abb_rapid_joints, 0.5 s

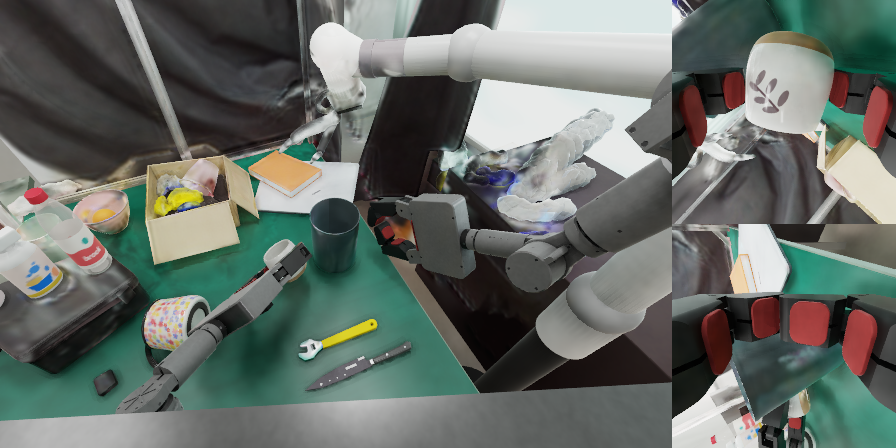R joints 5 93 -71 -87 -26 41 -98, 720 -137 106, 64 55 -54, -49 -25 -83, 0. L joints -78 -80 153 -107 57 47 73, 632 94 76, 83 -36 -43, -1 77 -64, 79. Torso joints 579. Base. Head -3 48. Camera 135 -5 766, 67 -4 -74, -5 -100 0
T_ROB_R: MoveAbsJ [5.0,93.3,-70.9,-86.8,-26.5,40.7,-98.3], vmax, fine, tool0;
T_ROB_R: g_MoveTo 0.0;
T_ROB_L: MoveAbsJ [-77.6,-80.1,152.7,-107.4,57.3,47.4,72.9], vmax, fine, tool0;
T_ROB_L: g_MoveTo 78.6;
Set_torso [578.8];
Set_base [0.0,0.0,0.0];
Set_head [-3.1,48.0];

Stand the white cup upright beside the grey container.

T_ROB_L: MoveAbsJ [-68.7,-87.2,147.8,-94.0,91.1,42.7,65.9], vmax, fine, tool0;
T_ROB_L: g_MoveTo 66.0;
